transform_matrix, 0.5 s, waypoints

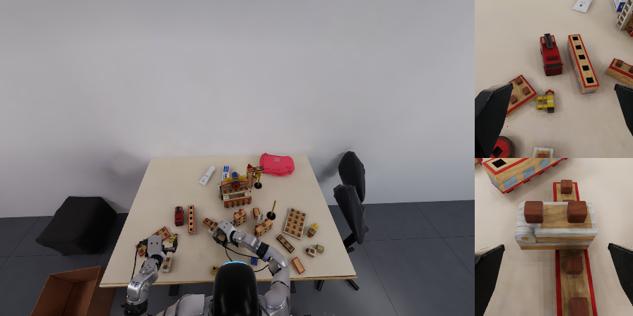R 336 89 59, 44 74 -51, 86 -52 0, 82. L 240 299 188, 89 3 -45, 4 -100 0, 82. Camera -61 -8 1004, 70 1 -72, 2 -100 1
right matrix: 0.265 0.857 0.442 0.336 0.438 -0.515 0.737 0.089 0.859 -0.002 -0.512 0.059; gripper: 0.082
left matrix: 0.451 0.038 0.892 0.240 0.018 -0.999 0.033 0.299 0.892 0.002 -0.451 0.188; gripper: 0.082

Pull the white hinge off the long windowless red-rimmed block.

right matrix: 0.260 0.857 0.446 0.356 0.431 -0.516 0.740 0.119 0.864 0.000 -0.504 0.043
left matrix: 0.451 0.038 0.892 0.240 0.019 -0.999 0.033 0.299 0.892 0.002 -0.451 0.188
